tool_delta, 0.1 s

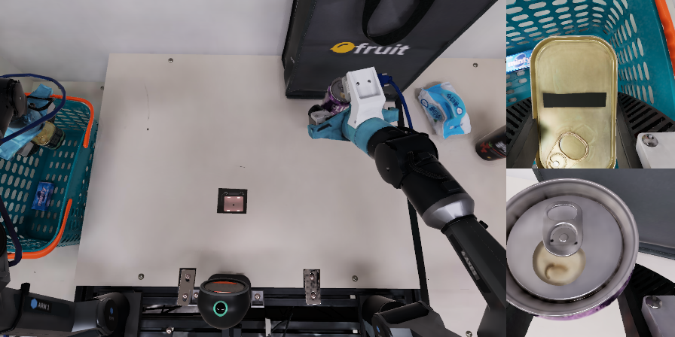R 173 567 286, -18 71 68, 97 1 24, 57. L -479 643 258, -37 92 13, 34 0 94, 53. Camera 860, 1 96 26, 100 -1 0

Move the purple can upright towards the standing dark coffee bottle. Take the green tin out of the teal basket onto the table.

R513505488499504501459 L500501487499500501459
